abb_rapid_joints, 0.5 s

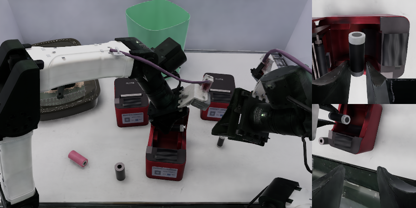R joints 44 35 51 -58 7 45, 131 -173 223, 62 42 -67, 9 -88 -47, 46. L joints -54 106 90 -52 22 40, 209 -48 142, -10 -50 -86, -99 14 3, 18. Camera -243 3 699, 69 -2 -72, -1 -100 2
T_ROB_R: MoveAbsJ [43.7,34.7,50.9,-58.4,6.7,45.4], vmax, fine, tool0;
T_ROB_R: g_MoveTo 45.8;
T_ROB_L: MoveAbsJ [-54.2,105.9,90.0,-52.5,22.1,40.0], vmax, fine, tool0;
T_ROB_L: g_MoveTo 17.8;

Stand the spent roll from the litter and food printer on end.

T_ROB_R: MoveAbsJ [41.6,31.9,42.5,-46.8,-0.4,45.1], vmax, fine, tool0;
T_ROB_R: g_MoveTo 46.6;
T_ROB_L: MoveAbsJ [-53.1,94.6,72.0,-24.5,42.6,34.3], vmax, fine, tool0;
T_ROB_L: g_MoveTo 0.0;
